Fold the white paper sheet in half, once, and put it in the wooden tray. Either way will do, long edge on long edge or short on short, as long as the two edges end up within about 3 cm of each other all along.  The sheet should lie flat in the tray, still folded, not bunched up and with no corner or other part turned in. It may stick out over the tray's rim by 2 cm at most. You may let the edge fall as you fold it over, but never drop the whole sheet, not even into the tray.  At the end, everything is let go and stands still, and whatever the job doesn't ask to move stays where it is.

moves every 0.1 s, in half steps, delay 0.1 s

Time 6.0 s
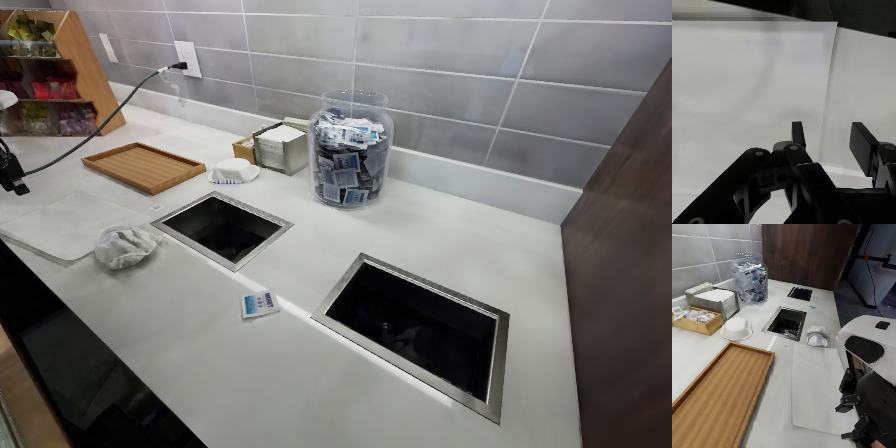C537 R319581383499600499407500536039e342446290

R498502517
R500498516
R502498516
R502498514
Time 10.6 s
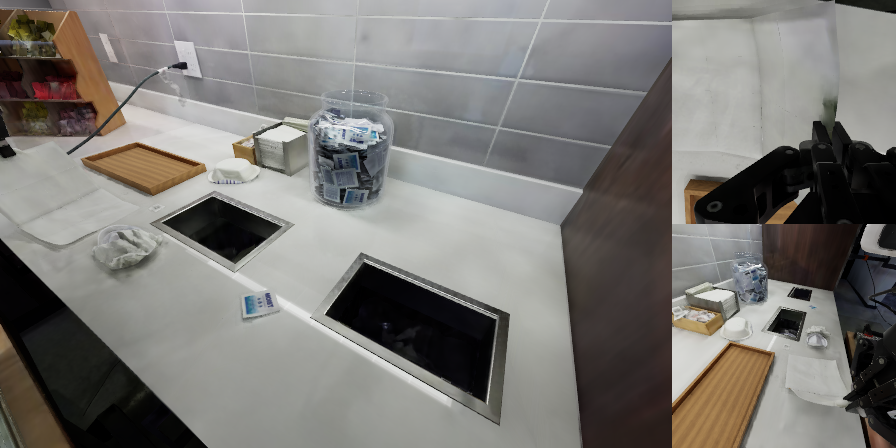C537 R328560386502600501408502539008e339446277

R578506437497494505491
R573508441499494504491
R574514443499496504491
R575520447501496504491
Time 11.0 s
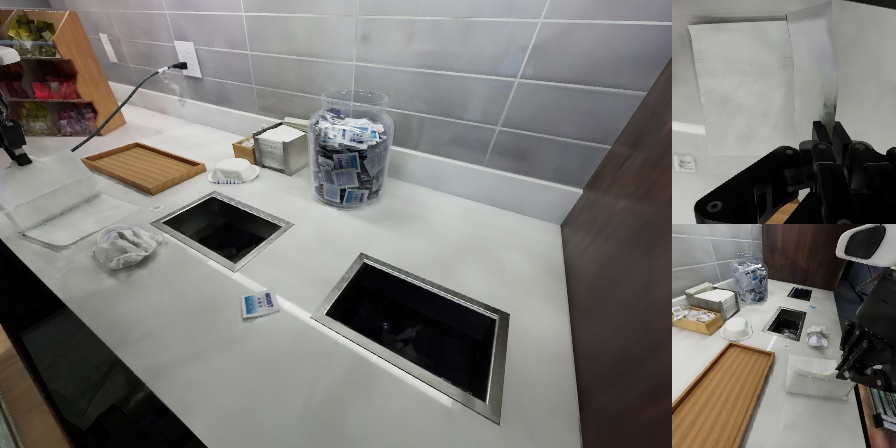C537 R339563381502600499408502538008e339447273

R570522452504496505491
R565528457504496505491
R556530462503496503491
R547528467503494503491
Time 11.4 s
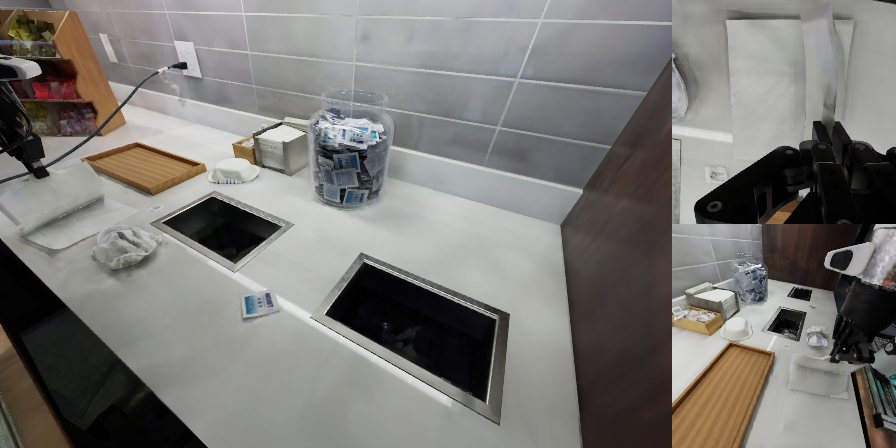C537 R350568375501600498408502539008e339447271

R531518475505494503491
R525514479505494503491
R522512482505494503491
R522512484503494503491
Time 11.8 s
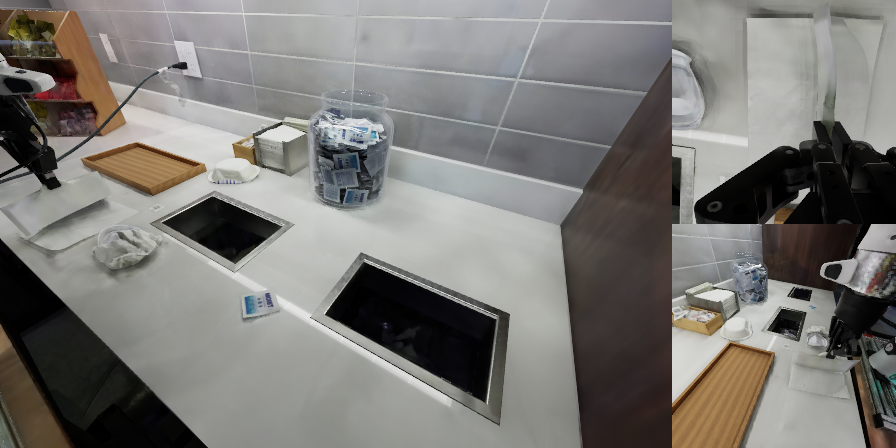C537 R354571373501600499408501539008e339447271

R521512484
R519510485
R517510487
R517512487
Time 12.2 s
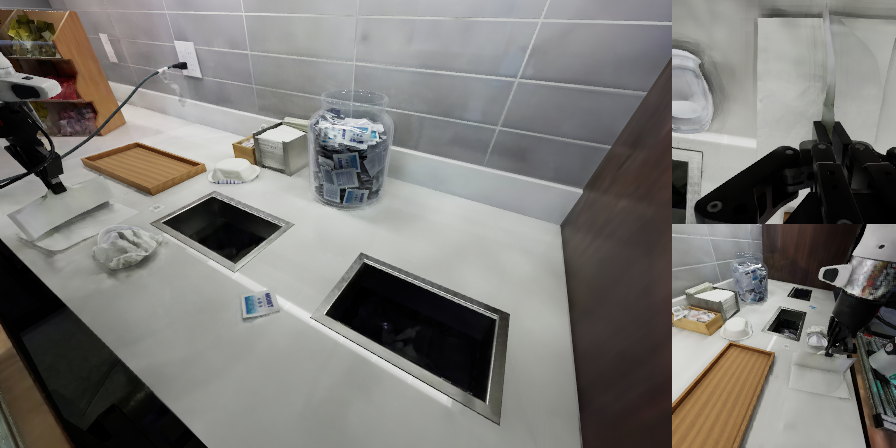C537 R357573372501600499408501539008e339447271

R517512487
R514510490
R508508492502496501525
R505504495501496502525
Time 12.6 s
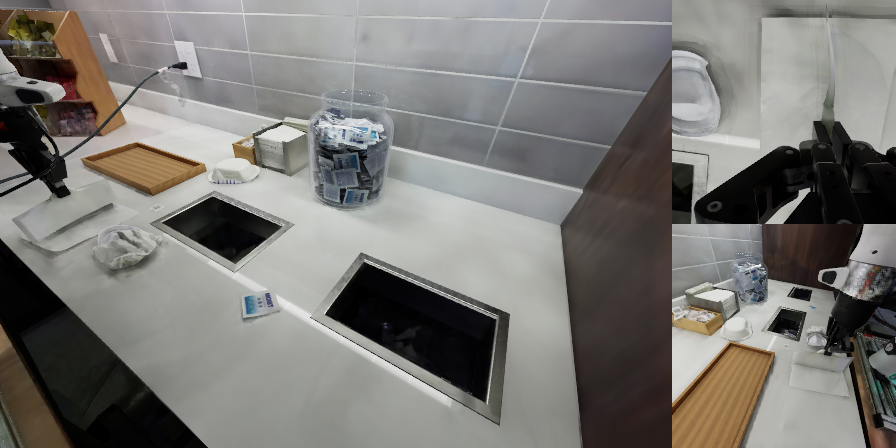C537 R359574371501600499408501539009e339447271

R503502495501496502524
R503502495501496502515
R503502495501496502505
R503502495
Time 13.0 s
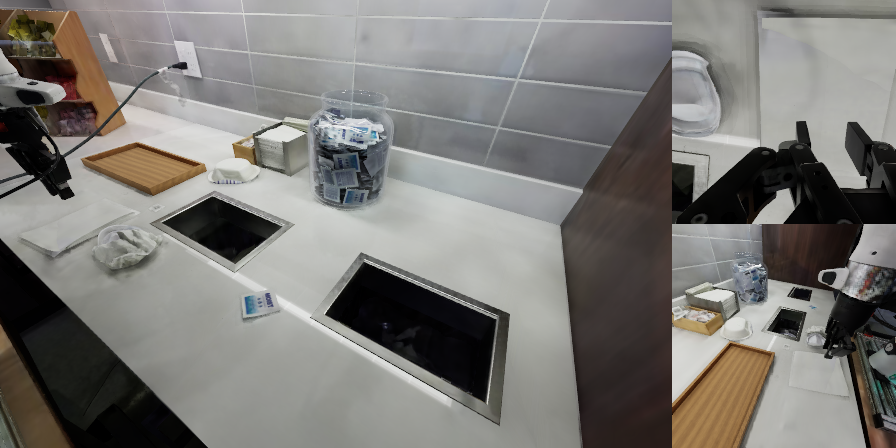C537 R359574371501600499408501539033e339447271

R503502495
R503502495
R503502495
hold
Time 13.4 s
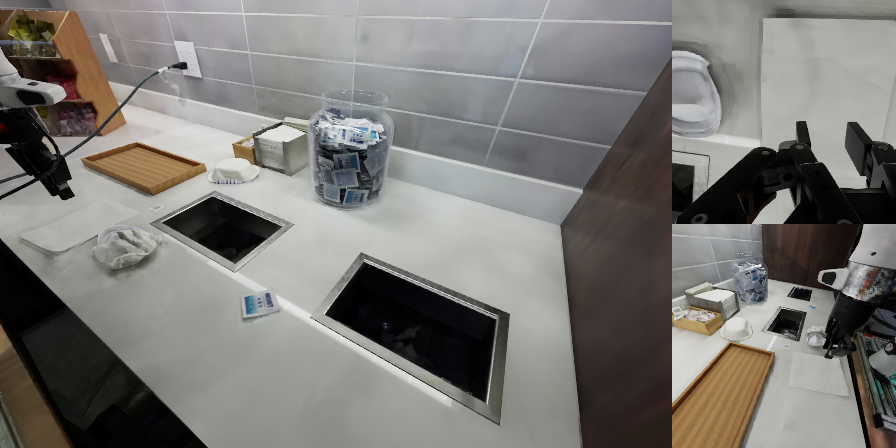C537 R359575370501600499407501538033e339447271

hold
hold
hold
R496498501
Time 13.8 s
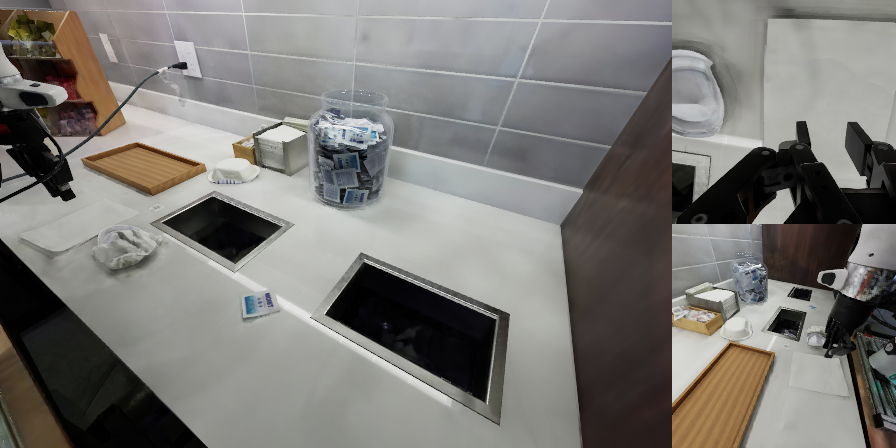C537 R360575370500600499407501537033e340447271

R496498501
R496498501
R496498501
R496498501
R496498501
R496498501
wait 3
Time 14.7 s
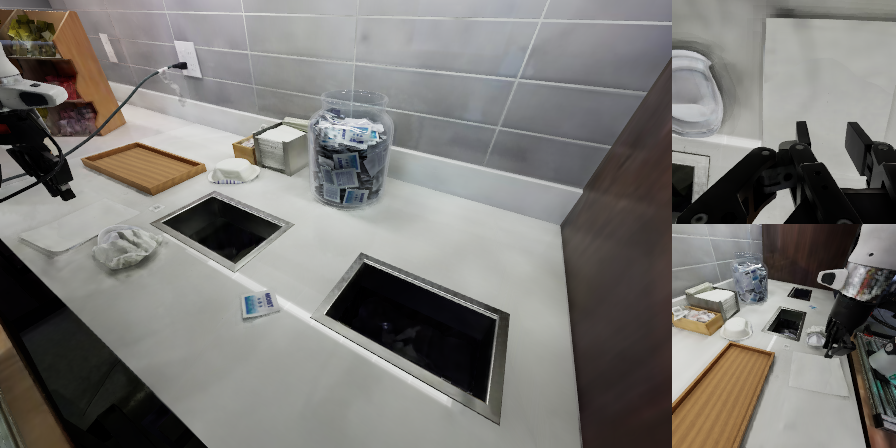C537 R359575370500600500407500537033e340447271

hold
R513518494
R530540488500502500500
R545560482500504500500
R554574477498506501500
R558580476498506501500
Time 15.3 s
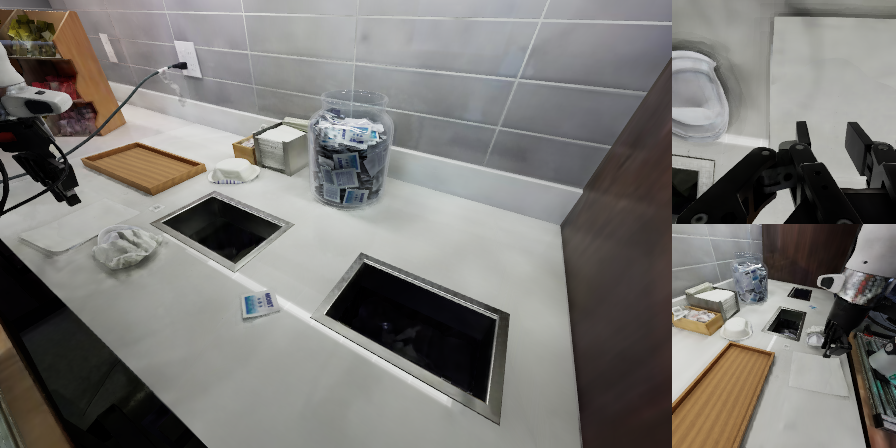C537 R363580368500600501408499539033e341446274

R558582478496506499500
R544576486496504499500
R529570492
R516556498
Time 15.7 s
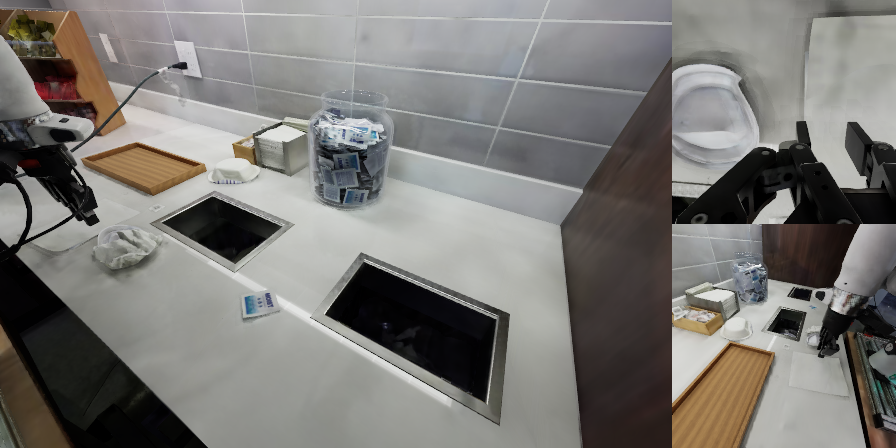C537 R369590366499600502409499542033e345446282

R510544499
R508530500496498499467
R510520499497498497467
R511512501497498497469
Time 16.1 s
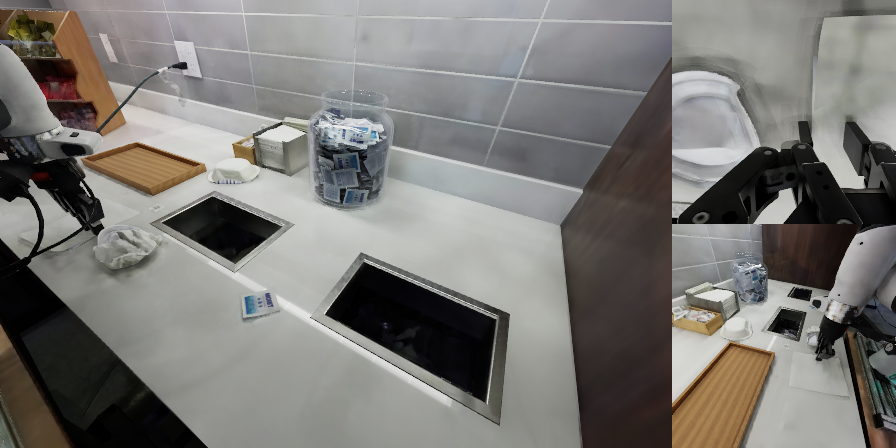C537 R369594366499600501409499542015e347445287

R511510501497498497479
R510510499497500497490
R510510499498500499491
R510510499498500499491
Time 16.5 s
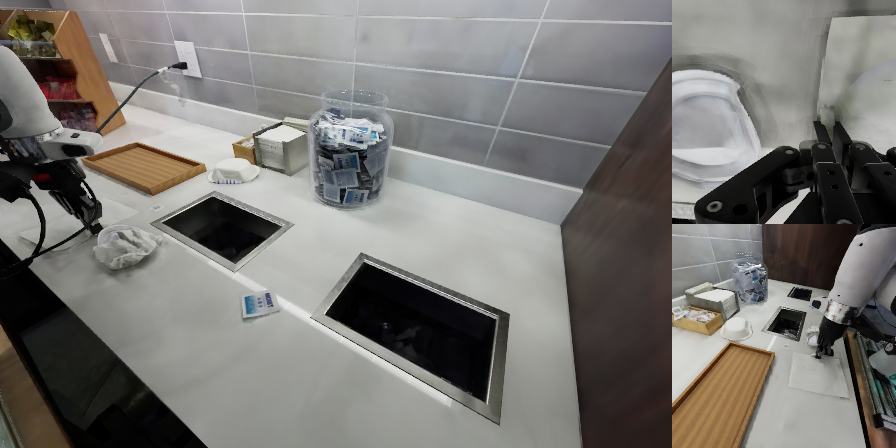C537 R369594366499600501409499541008e347445287

R510510499498500499491
R508510500
R508510500
R508510500
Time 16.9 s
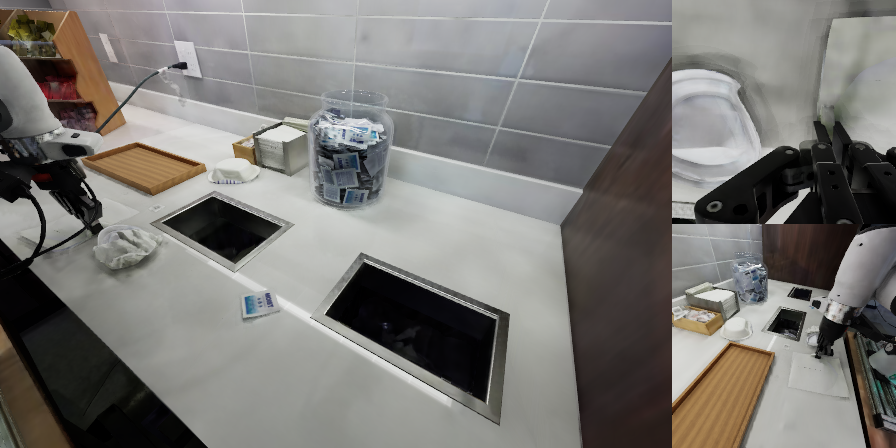C537 R370594366499600501409499541008e347445287

R508508500
R502464501496488499491
R495418504496478499491
R488376508498468499491
R481342507499464498491
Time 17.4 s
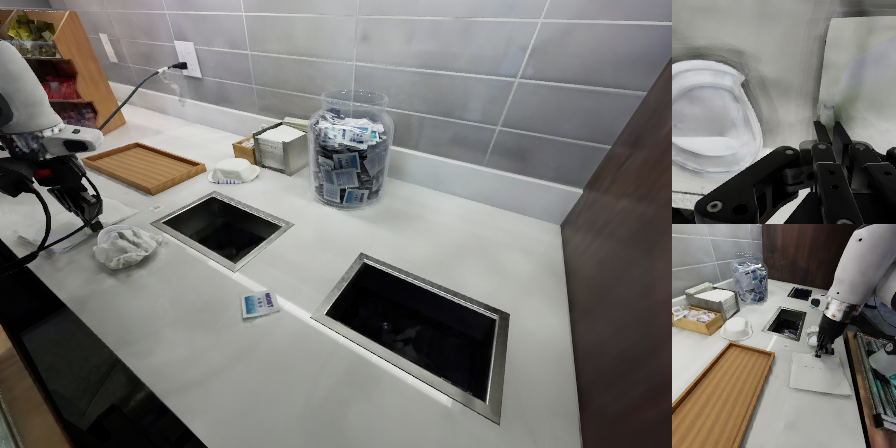C537 R370589367499600500406499534008e345446282

R474330511499460498491
R468330513499458498491
R464354528499454498491
R463380545498450499491
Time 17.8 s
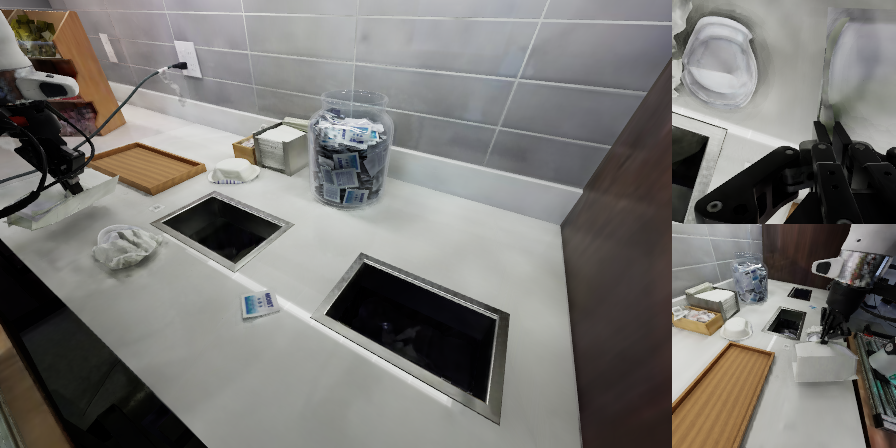C537 R366566371500600502401500514008e340447269

R463418562496448499491
R464448574494448500491
R475472561492460500491
R475490567490464501491
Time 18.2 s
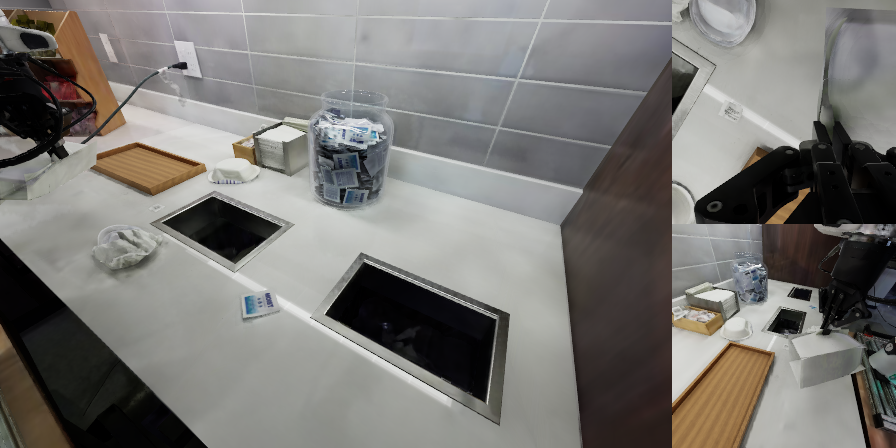C537 R361555382501600504401501488008e342447269

R473496576490462501491
R473498576490464501491
R469498585492462500491
R466498590492460500491
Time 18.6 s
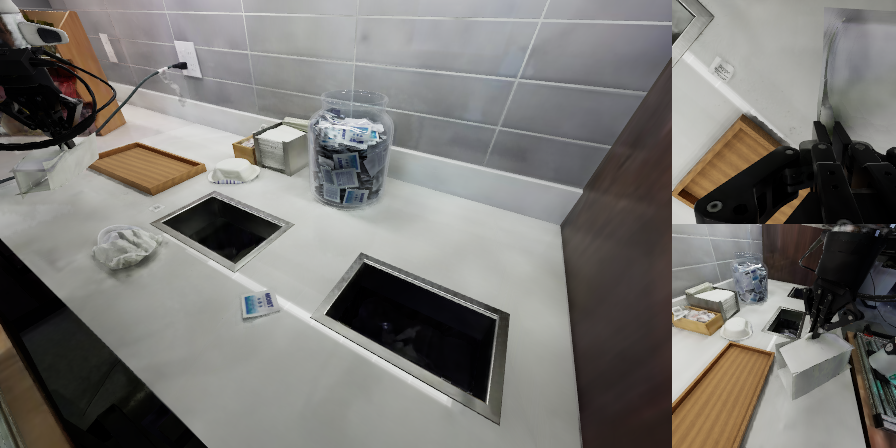C537 R358555391500600503404501473008e345446278

R467496586494462500491
R465496591494462500491
R463496593494460500491
R465496586494462500491
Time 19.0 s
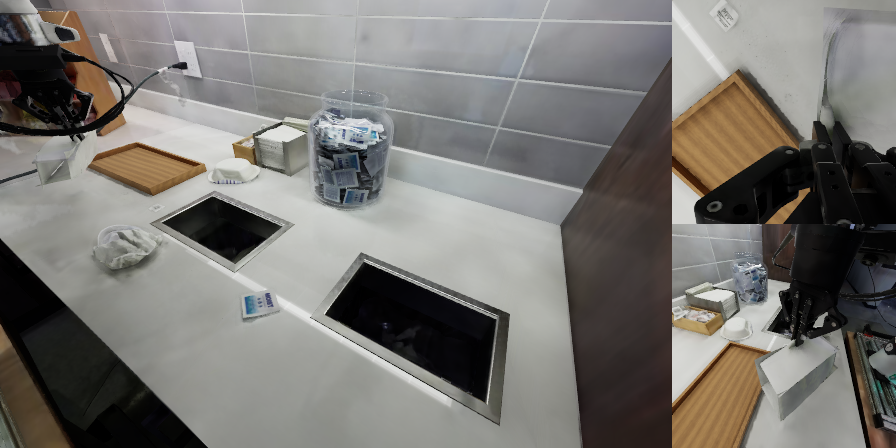C537 R355554404500600503410501456008e348446290

R464498589492462500491
R465498591491460498491
R465496584491462498491
R470500589493462498491
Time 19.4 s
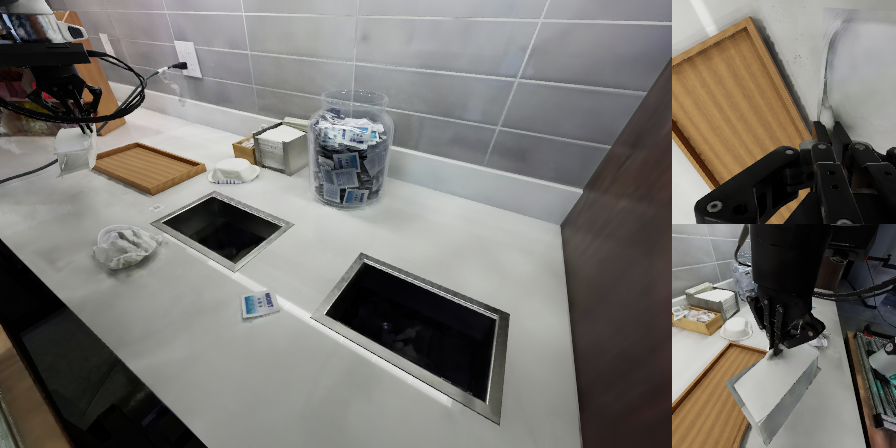C537 R350555417500600503422502438008e351448303

R478504593494460500491
R483506583494464500491
R498514583494466500491
R511522584493468498491
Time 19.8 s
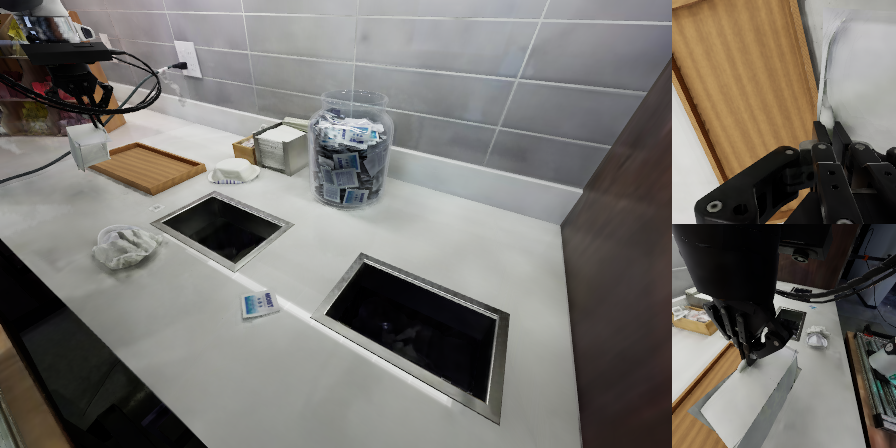C537 R350557429500600503434502425008e354452314

R518526588493468498491
R526536588493472498491
R531542585494474500491
R534546580494478500491
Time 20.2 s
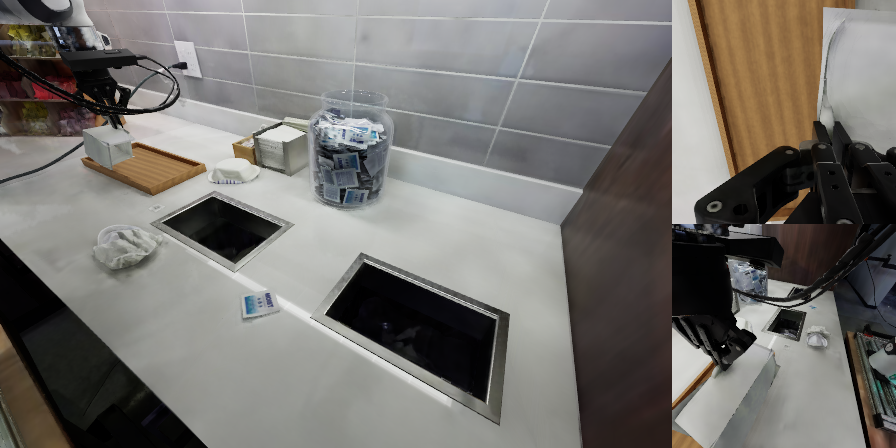C537 R353561440500600503443502418008e357458324

R532554572494482500491
R527562567494486500491
R520558557494488500491
R516556550496490499491
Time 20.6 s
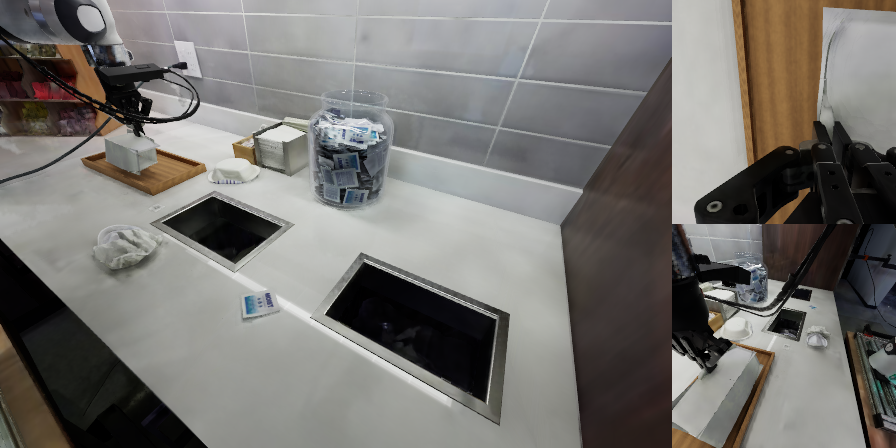C537 R359571449500600501449501414008e360465334

R512550544496494499491
R509540539
R505526532
R501520527
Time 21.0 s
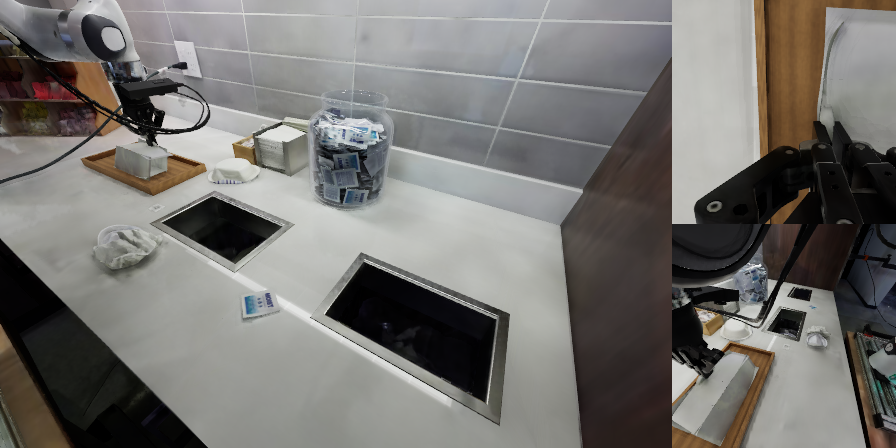C537 R361579453499600500451500413008e362471340

R499520521
R499518519
R499516519
R499516519
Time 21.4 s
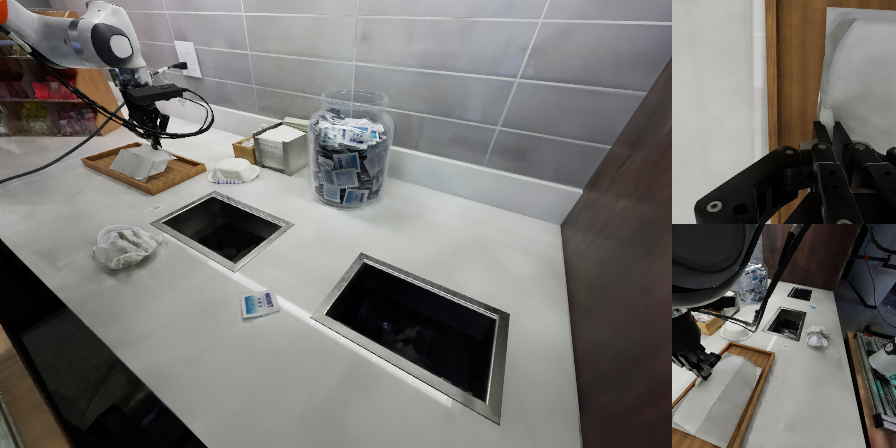C537 R362583455499600499451499413008e363474343

R499514519
R499514519
R499510519
R496506516
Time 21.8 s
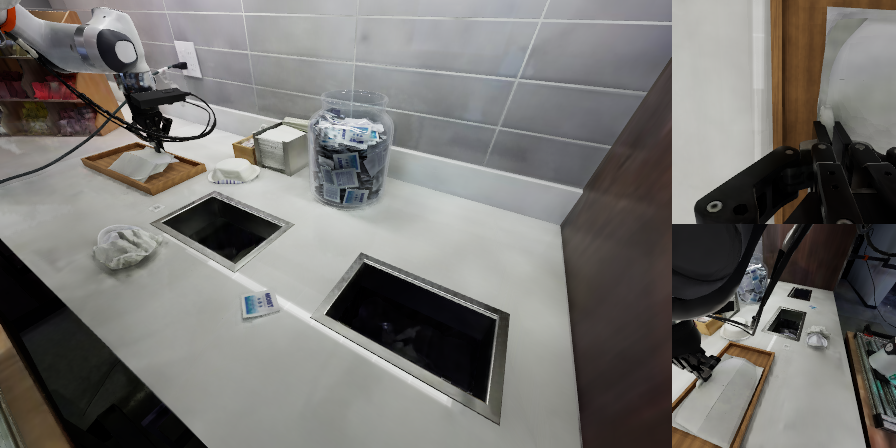C537 R363585456499600499451498413008e363476344

R495502514
R495498514
R495496512
R495496512
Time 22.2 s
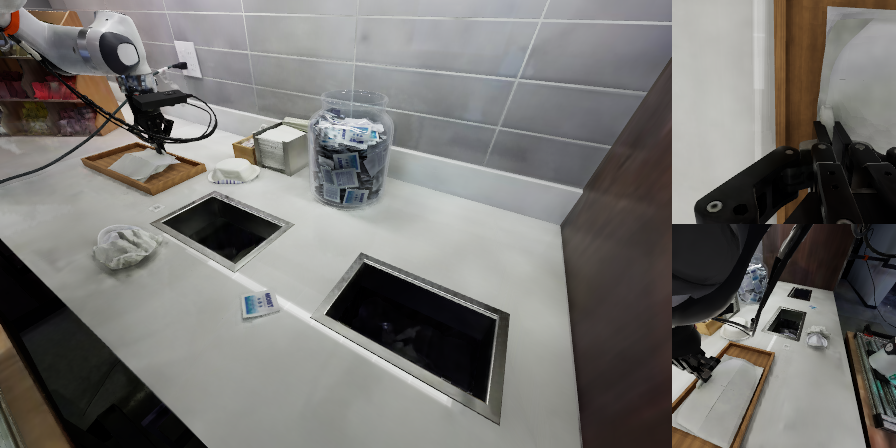C537 R363585456499600499451499413008e363477345

R495496512
R495496512
R494496510
R494496510
R494496510
R494496510
R494496510
R494496510
R494498510
R495500505
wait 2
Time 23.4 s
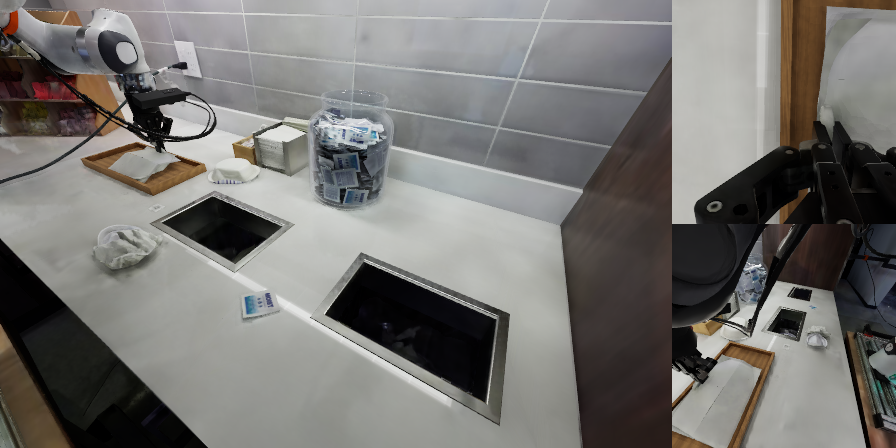C537 R362585457500600500452500412008e363477345

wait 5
R501504502500498500491
R503510503500496500491
R504514505500494500491
R504516507500492500491
R502512508500494500518
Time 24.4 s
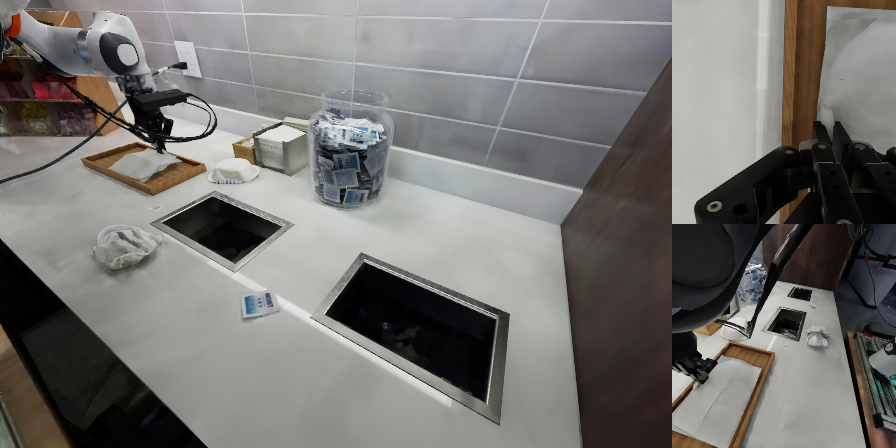C537 R363586458500600500454500411008e363478346

R502508506500496500518
R501502504500498500517
R501500502501498502509
hold
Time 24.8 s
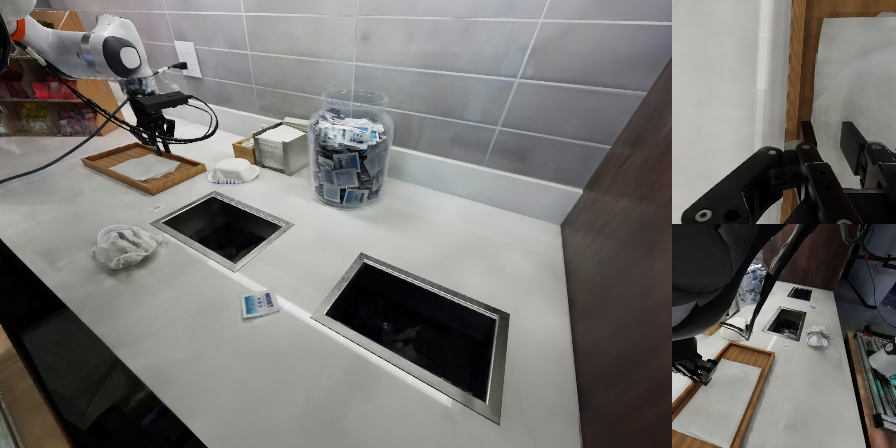C537 R363588458500600499455500411026e363479347

hold
hold
hold
hold
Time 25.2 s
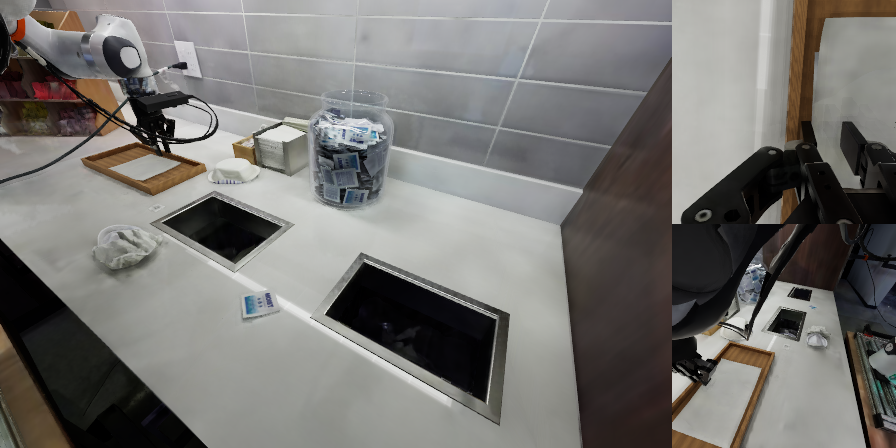C537 R363588458500600500455500410026e363479347

hold
hold
R498454499501502502522
R497408497501502502522
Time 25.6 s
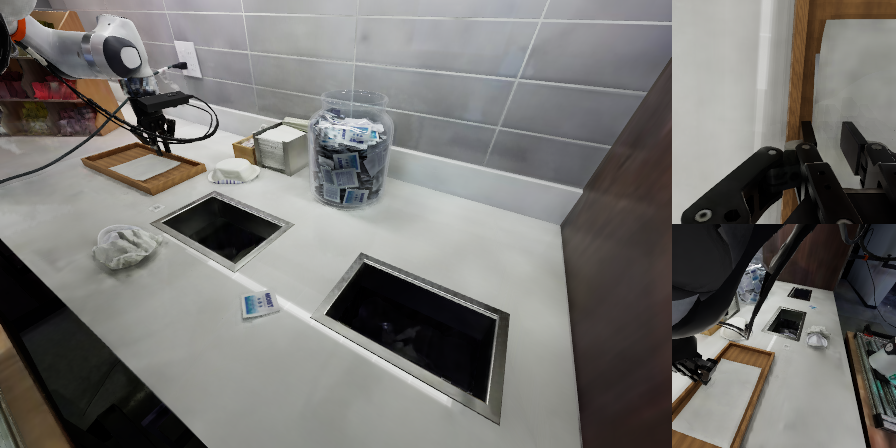C537 R364586459501600500455500410033e363478345

R491370474500500500540
R483348446499500502530
R476344419497500503540
R474352397497500503530
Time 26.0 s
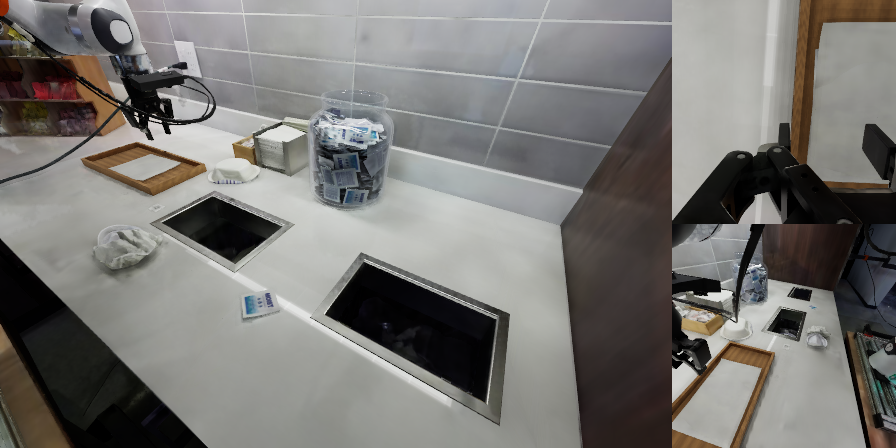C537 R363568458501600501455502410066e362472341

R479402408497500503521
R484448426496500501511
R487486444
R488506458
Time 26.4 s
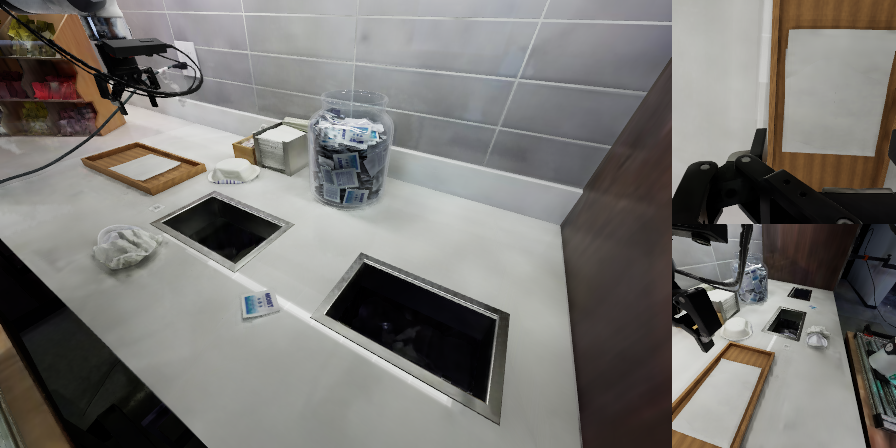C537 R362555451502600502456502410088e360464333

R491510465
R490504472
R491498475
R490496478
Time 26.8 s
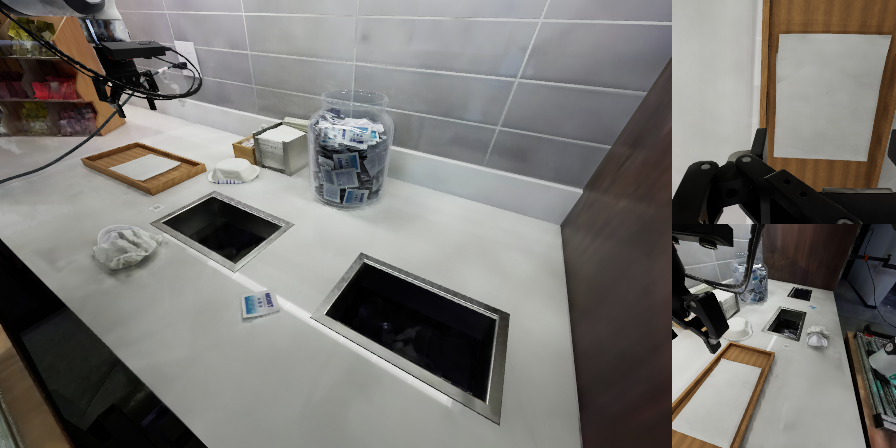C537 R362557449502600500456501410087e360463332

R490496478
R490496480
R494496485
R498496492
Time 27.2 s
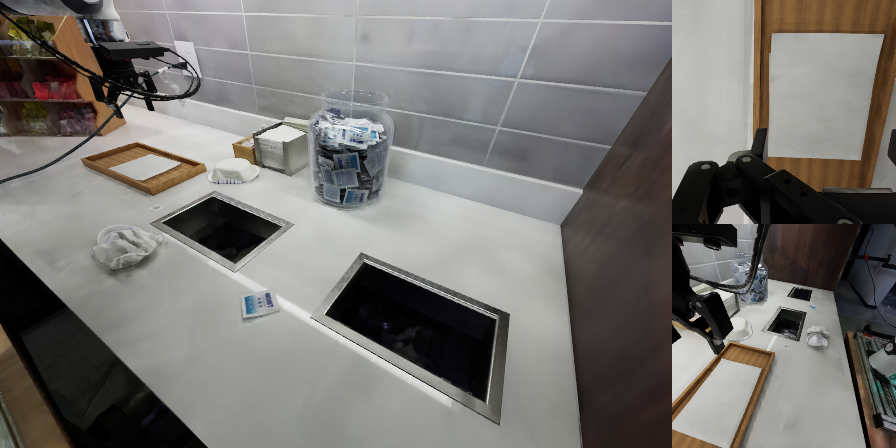C537 R361556447501600499456500410087e360463331

hold
hold
R500502506
R500504508
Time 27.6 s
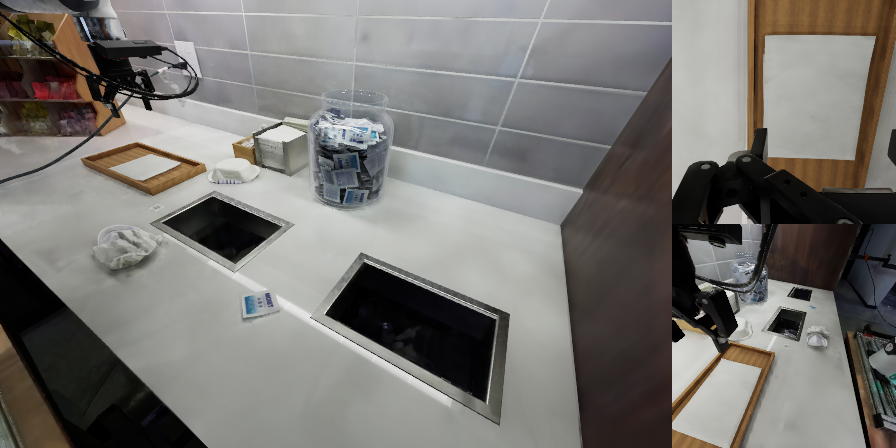C537 R361556446501600499456500410087e360462330

R500502508
R500502506
R500502506
R500502506
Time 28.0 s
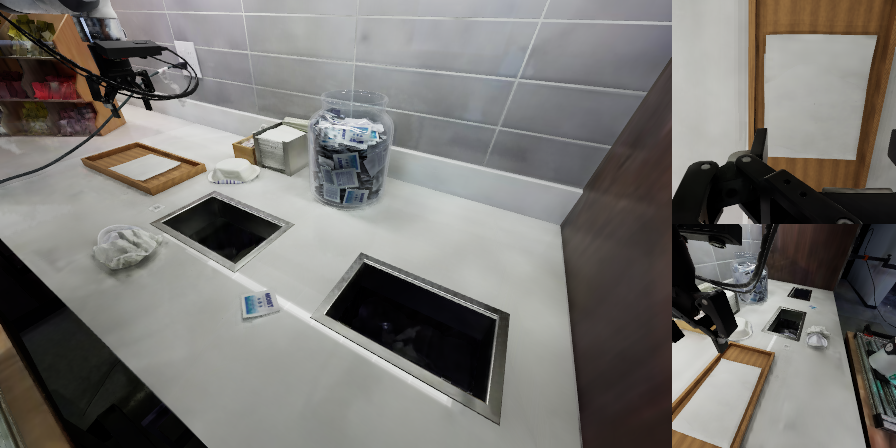C537 R361556446501600499456500410087e360462330

R500502506
R500502506
R500502506
R499502504
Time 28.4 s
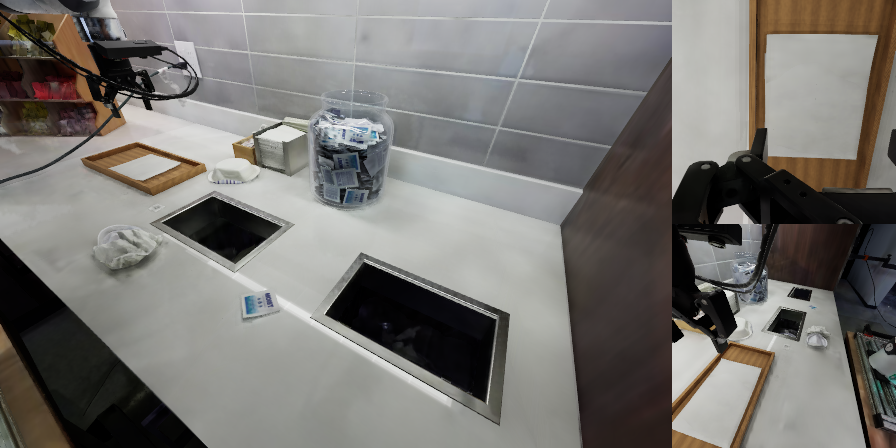C537 R361556446501600500456500410087e360462330

R501502504
R501502504
R501502504
R499502504
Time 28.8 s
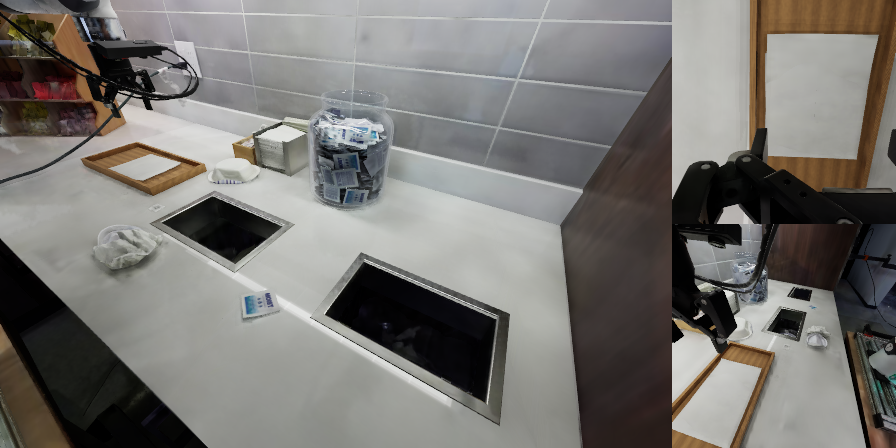C537 R361556446501600500456500410087e360462330

R499502504
R499502504
R499502504
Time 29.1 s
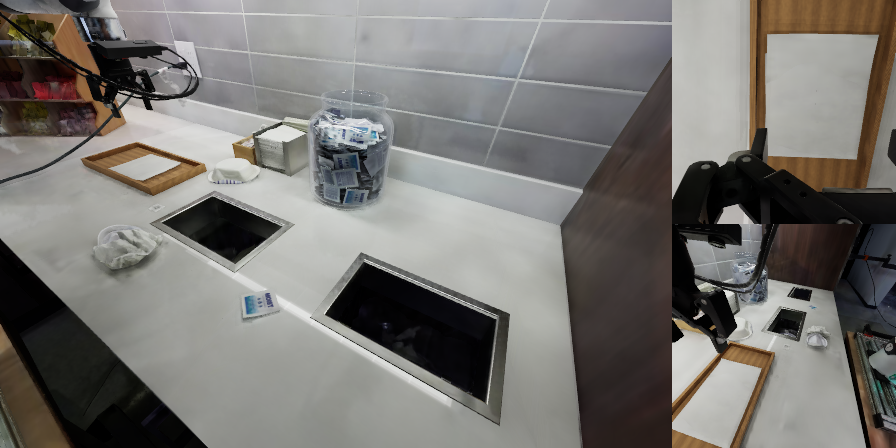C537 R361556446501600500456500410087e360462330

R499502504
done
